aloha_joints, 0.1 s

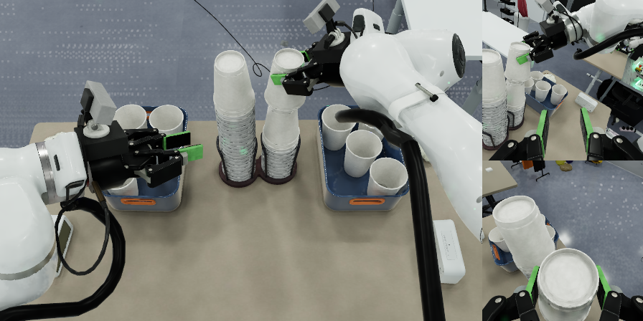R joints 18 6 2 -101 61 143 -75, 673 -84 373, 47 73 -50, 84 -54 0, 68. L joints -43 -38 11 -140 -72 152 69, 426 86 455, 42 -87 -26, -81 -48 33, 44. Camera 0 -4 1058, 55 1 -83, 0 -100 -2
[-0.748, -0.670, 0.199, -2.435, -1.263, 2.645, 1.200, 0.49, 0.307, 0.102, 0.040, -1.769, 1.059, 2.491, -1.303, 0.77]

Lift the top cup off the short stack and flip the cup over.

[-0.748, -0.670, 0.199, -2.435, -1.263, 2.645, 1.200, 0.49, 0.308, -0.017, 0.038, -1.884, 1.079, 2.469, -1.197, 0.76]
